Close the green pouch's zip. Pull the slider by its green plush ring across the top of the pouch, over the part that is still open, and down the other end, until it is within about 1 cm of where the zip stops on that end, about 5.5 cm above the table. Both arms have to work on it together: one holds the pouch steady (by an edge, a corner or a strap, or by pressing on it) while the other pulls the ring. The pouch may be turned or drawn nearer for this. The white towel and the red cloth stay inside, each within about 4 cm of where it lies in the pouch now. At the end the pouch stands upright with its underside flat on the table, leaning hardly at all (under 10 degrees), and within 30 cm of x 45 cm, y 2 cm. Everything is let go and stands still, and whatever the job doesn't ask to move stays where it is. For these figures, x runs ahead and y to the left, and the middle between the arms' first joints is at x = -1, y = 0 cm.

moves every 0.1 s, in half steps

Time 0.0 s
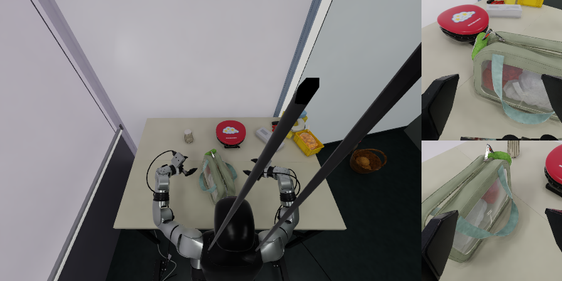C551 R543704373422536551559513580082e579701310 L474704378572539557562500421082e446699310

R477506498496508494493
R452510493493514490493
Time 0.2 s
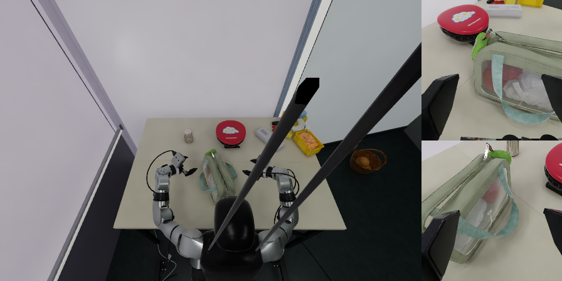C551 R542704373423537552559513579079e579701310 L474704378572539557562500421082e446699310

R429514487490520484486
R423514486491522482489
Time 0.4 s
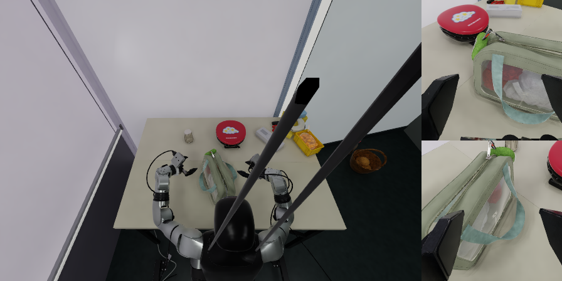C551 R533706372429543555565513575068e574704313 L474704378572539557562500421082e446699310

R442514488490520484494
R444516487490520484489
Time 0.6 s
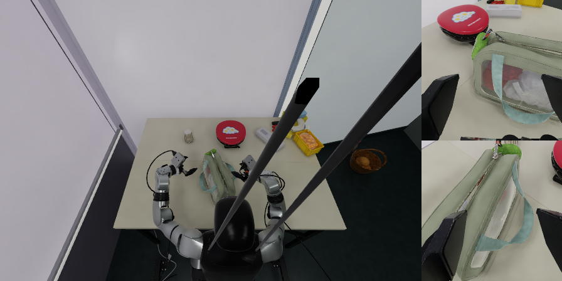C551 R528706371432546557568512572065e570705315 L474704378572539557562500421082e446699310

R442518488489524482490
R441516484489516486495
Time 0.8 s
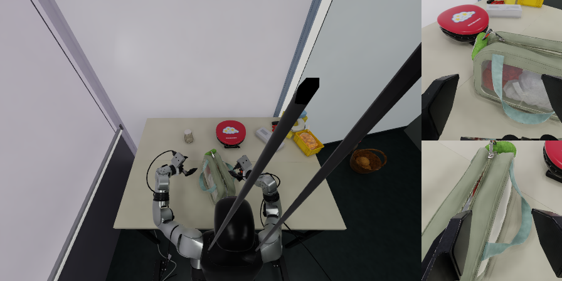C551 R523707371442552563577508563056e564705318 L474704378572539557562500421082e446699310

R435520479486514487490
R430522480487516485490
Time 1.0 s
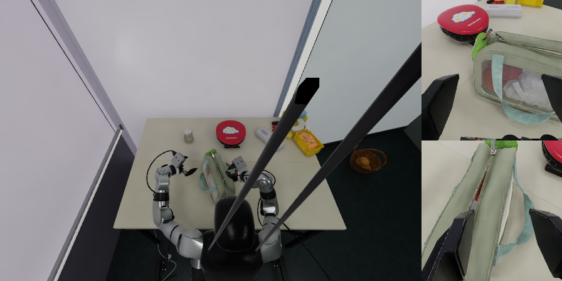C551 R518709370448556565581506559049e560705320 L474704378572539557562500421082e446699310

R431518479488512488494
R446514484489512486490e476484513
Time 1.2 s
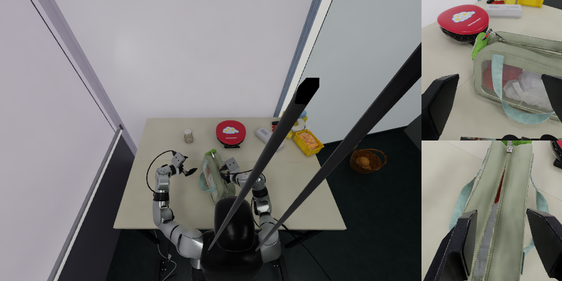C551 R512710369453559565583505555044e555704321 L474704378572539557562500421082e446699310

R455512488491512487490e491478514
R455514488492510489495
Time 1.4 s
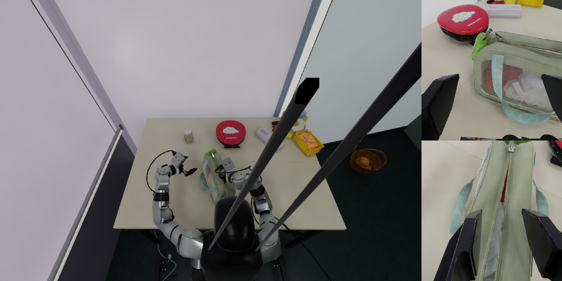C551 R509710369459562566586503551037e554702322 L474704378572539557562500421082e446699310

R457516489493508492500
R467510491494506493500
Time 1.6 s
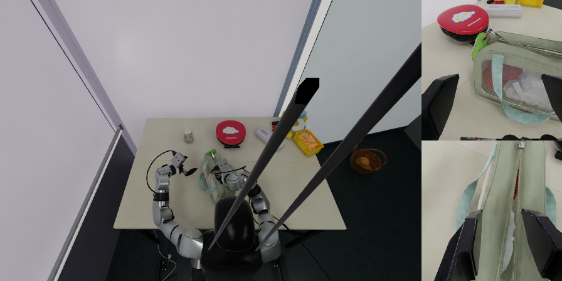C551 R506711368461564566587502549037e552702323 L474704378572539557562500421082e446699310

R474508494496506494495
R480506495495504496495
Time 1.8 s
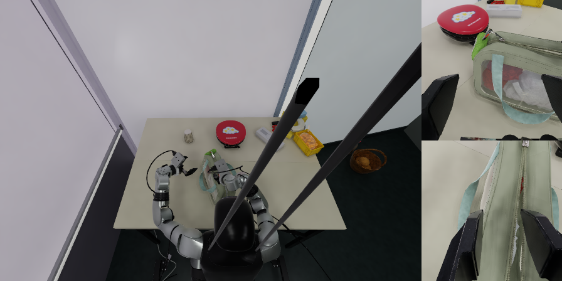C551 R504712367464566566588501547034e550702323 L474704378572539557562500421082e446699310

R480504495497504496500e489490504
R480504495497504496500e491490505
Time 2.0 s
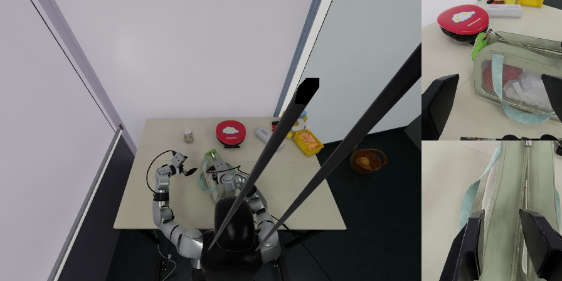C551 R503712367466566566589501545032e549701324 L474704378572539557562500421082e446699310

R480504495497504496500
R483504494
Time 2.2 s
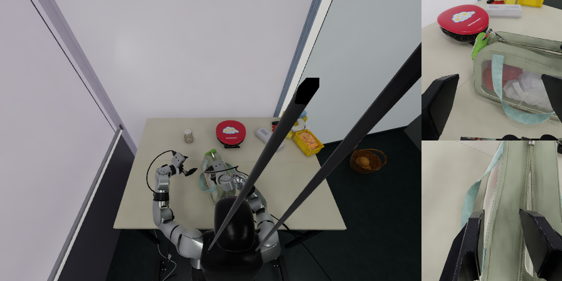C551 R501713367467567566590500544032e548700324 L474704378572539557562500421082e446699310

R489502495
R493500497
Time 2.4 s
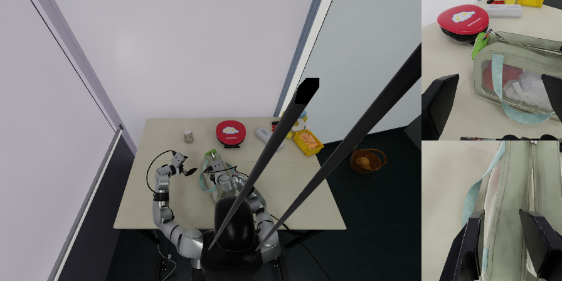C551 R501713367468568566590500544032e548700324 L474704378572539557562500421082e446699310

R495500497
R495500497
R495498497
R495498497
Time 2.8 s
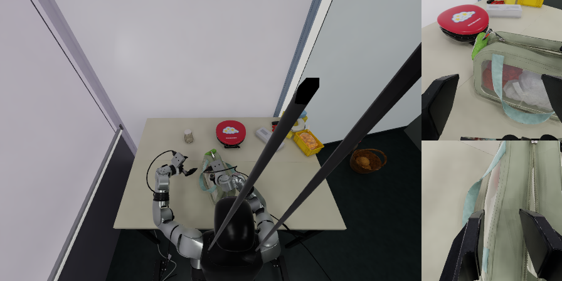C551 R501713367468568566590500544032e548700324 L474704378572539557562500421082e446699310

R495498497
hold
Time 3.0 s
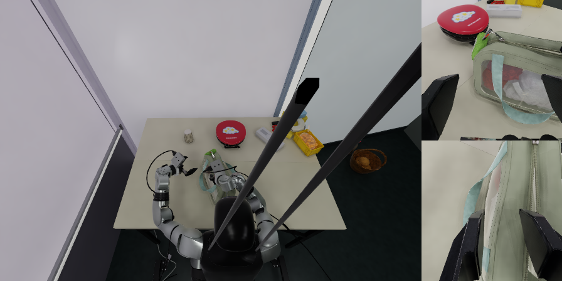C551 R500713367467568566590500544032e547700324 L474704378572539557562500421082e446699310

hold
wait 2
R500516504
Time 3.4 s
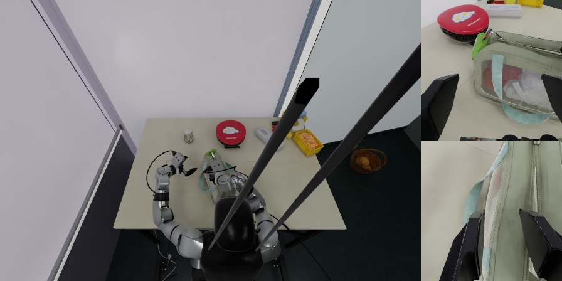C551 R500713367467568566590500544032e547700324 L474704378572539557562500421082e446699310

R498528508
R499534511
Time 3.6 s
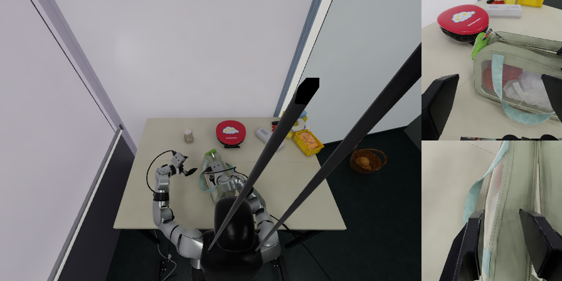C551 R500715367467568566590500544032e547701324 L474704378572539557562500421082e446699310

R500528509
R500524509501502498494
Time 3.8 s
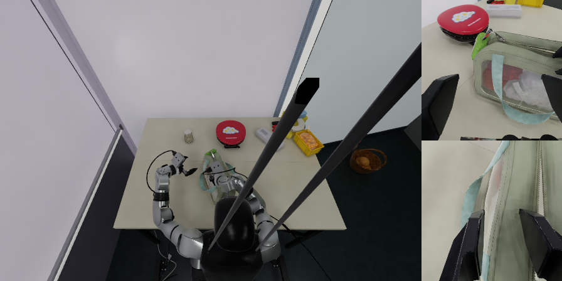C551 R500718368468568566590500544031e547702323 L474704378572539557562500421082e446699310

R499522506501500498494
R499520506e489516490
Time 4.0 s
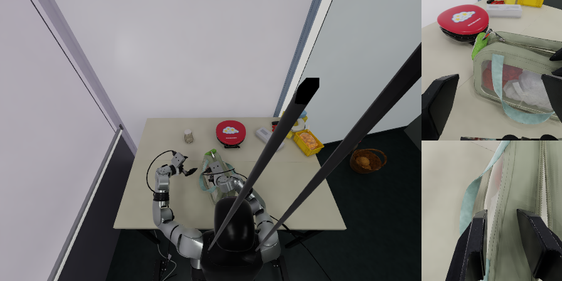C551 R500719368468568566590499544027e547703323 L474704378572539557562500421082e446699310

R502520505e489518490
R505518509
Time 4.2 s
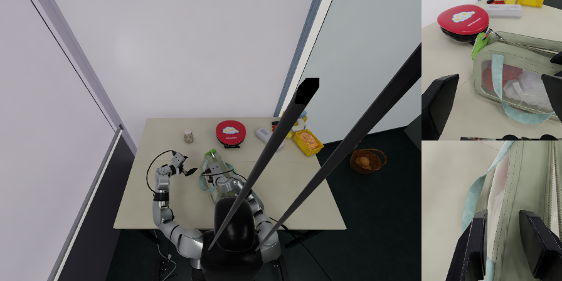C551 R498720368466568565589501546027e546704322 L474704378572539557562500421082e446699310

R507514508
R508514506499504497473
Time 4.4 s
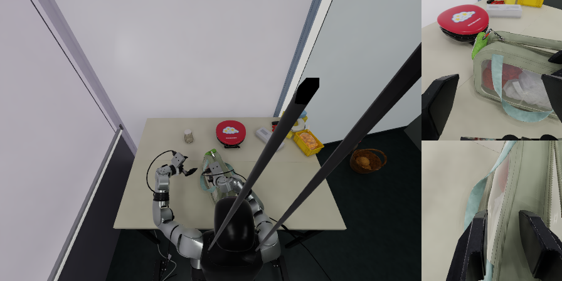C551 R499721369466567566589500545020e546705322 L474704378572539557562500421082e446699310

R508512502499502497473
R504508500498502499487
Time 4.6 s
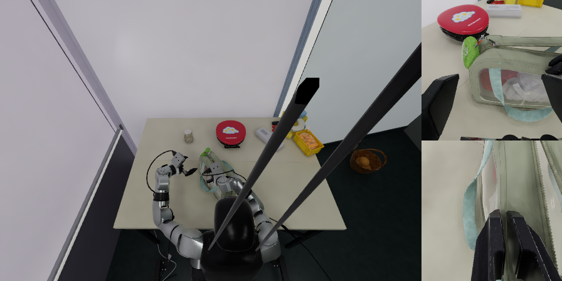C551 R499722369467568566590500544005e546705322 L474704378572539557562500421082e446699310

R501504498
hold
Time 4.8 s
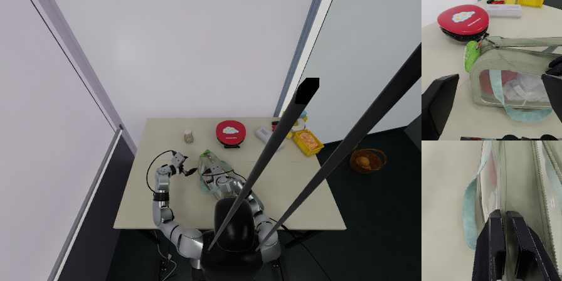C551 R499722369467568566590500545004e546705322 L474704378572539557562500421082e446699310

hold
hold
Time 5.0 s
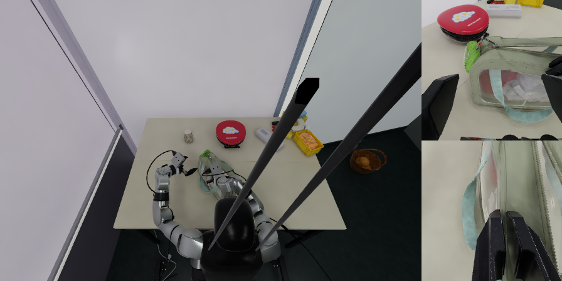C551 R499722369467568566590500544004e546705322 L474704378572539557562500421082e446699310

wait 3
R509500491500490500496 L499504493508504506500
R515500483500480500496 L498508486519508511500
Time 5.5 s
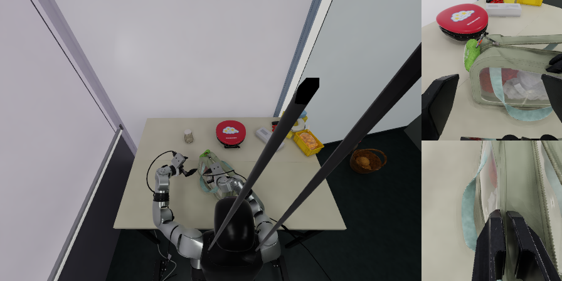C551 R500722369467568566589500545004e546705321 L474705378572539557561501421082e446700309

R516500474500472500496 L495508478529512518500
R512498470500470500496 L493502477538514522500
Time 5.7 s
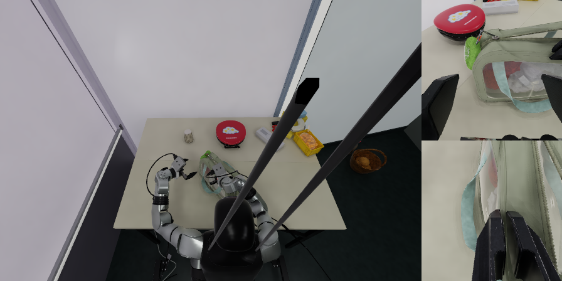C551 R503723367463568563586499552004e551706321 L473708375573539556557511418082e445702305

R514498469500470500496 L491502476540514523500
R514498469499468502497 L491498476542514524500
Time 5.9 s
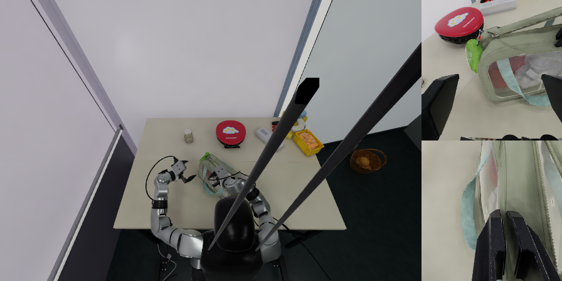C551 R504723366459568561582498557004e553706321 L473709373573538557553520418082e444704303

R513498468499468502497 L491500476542514524500
R515498472500470500497e553482496 L493500477542516524500
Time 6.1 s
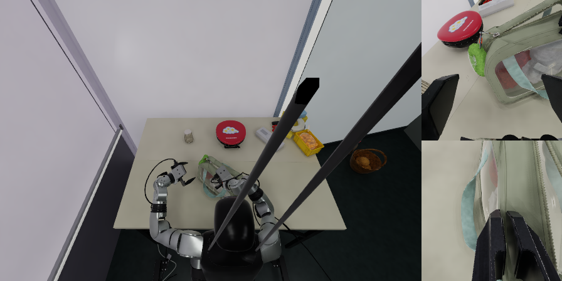C551 R506723363453568556577500564004e557706320 L472710371573537557548532418082e443706299

R517498473500472500497e555476495 L494504475542516524500
R517500473500472500497 L492504474542516524500
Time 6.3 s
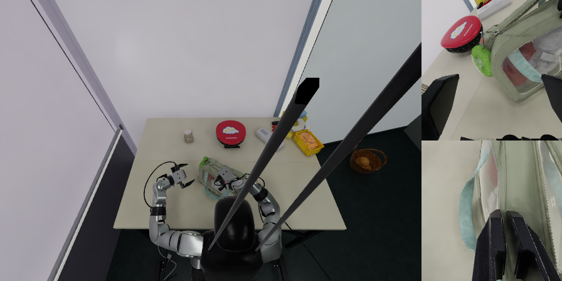C551 R509723361449569551570499571004e563703320 L472711368574535558539548421082e443708296

R510498469499470502497 L493508472540516523500
R512500470499470502497 L492506474540514523500
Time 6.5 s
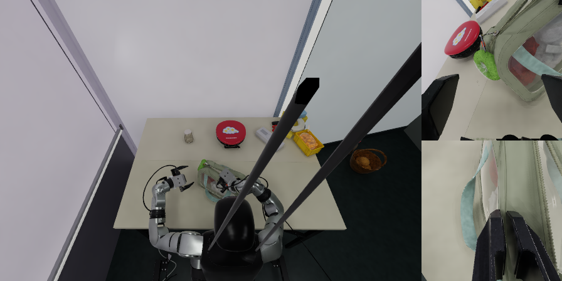C551 R510723358444569546563500577004e567702319 L472712365575533557531559425082e443709293

R517500473500472500497e549474485 L494510475538514522500
R518498475500474500497e550470483 L494512475538514522500
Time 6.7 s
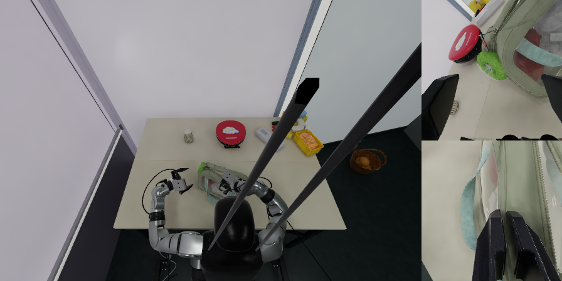C551 R512723356440569542557500582004e570700318 L472713363575532557524569431082e444710291

R519500474499474502497 L498516477538514522500
R515500472499472502497 L500520476537514524500
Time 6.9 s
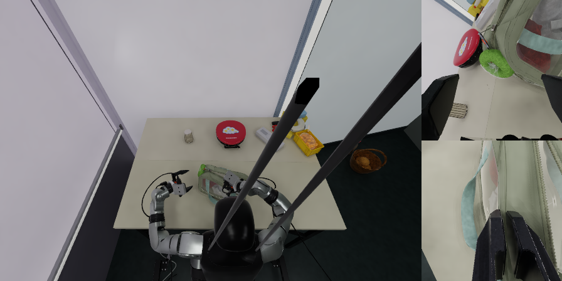C551 R513723353437569536551500586004e574697316 L472715361576530557516577438082e444712290

R517498473499470502497 L502520477537514524500
R520498476501472503497 L503522475537514524500
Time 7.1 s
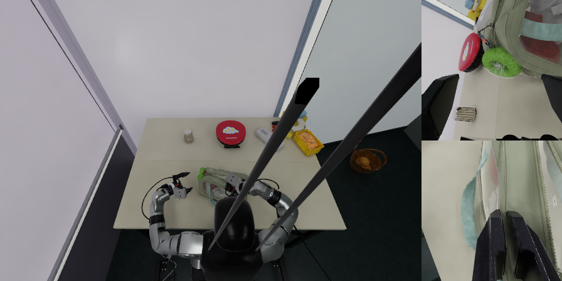C551 R515723351434569531543501590004e577695314 L472716359577529557507585447082e445713289

R519498478501474503497 L503524475536514523500
R516498479501476503497 L503522475532514521500
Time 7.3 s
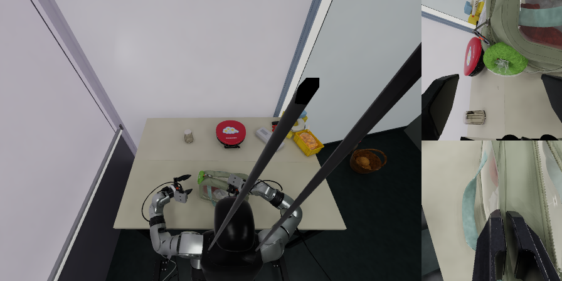C551 R517723349431568525536501593004e580694312 L473718357577528557499590456082e446714289

R513498486500484500497 L502516481524510515500
R511498490500486500497 L500514485519508511500
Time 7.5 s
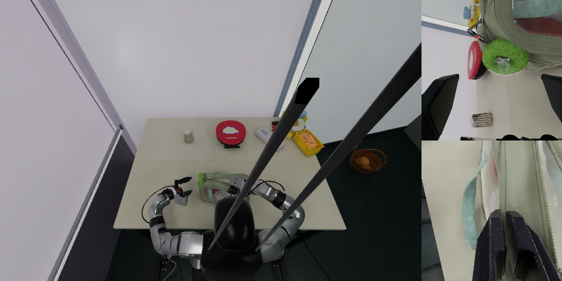C551 R518723347430568522532501595004e581693311 L473719356578528556494592462082e446715289

R511498490500486500497 L500512487517506510500
R516498490502486501497 L500514487517508510500
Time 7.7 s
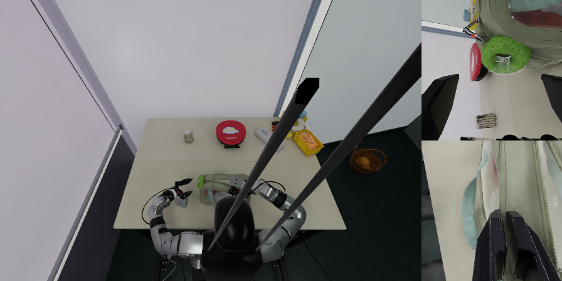C551 R518723346429568519527502596004e582692311 L473720355578528556491594466082e447715289

R514498493502490501497 L501510489515506509500
R508496497502494501497 L501510489515506509500
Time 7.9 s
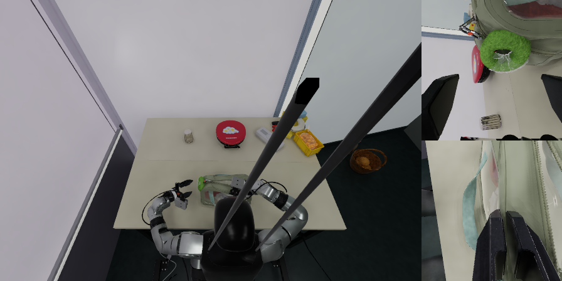C551 R519723345429568516523501597004e583691309 L474721353578527556486595473082e448716290

R504496502 L501510487515506509500
R503496504 L502506492510504507500
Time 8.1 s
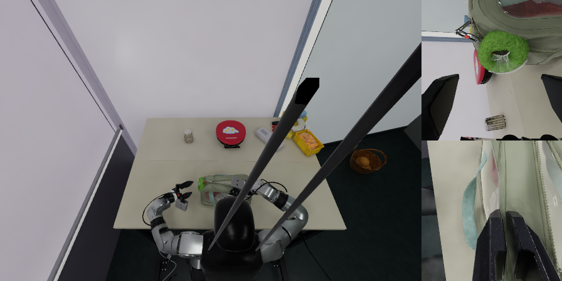C551 R519723345429568516522501597004e583691309 L474722353579527555483596477082e449717290

R505496504 L500504496505502504500
R505496504
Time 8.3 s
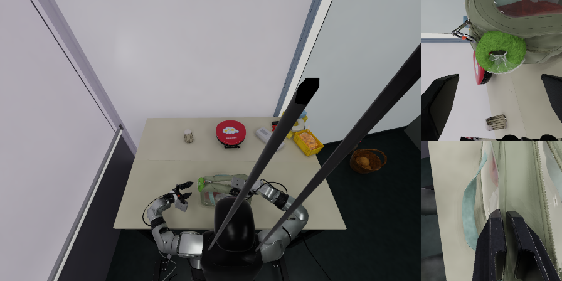C551 R520723345428568515522501598004e583691309 L474723352578528555481596478082e449717290

R503496504
R502498505
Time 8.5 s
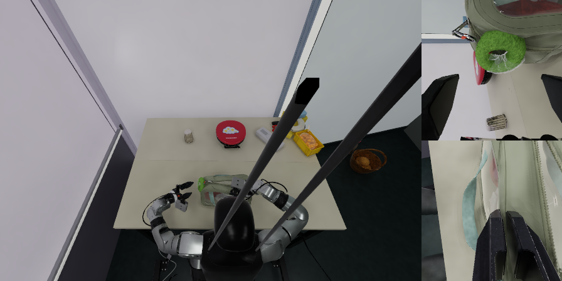C551 R520723345428568515522502598004e583691309 L474723352579528555481596478082e449717290

R502498505
R501498503
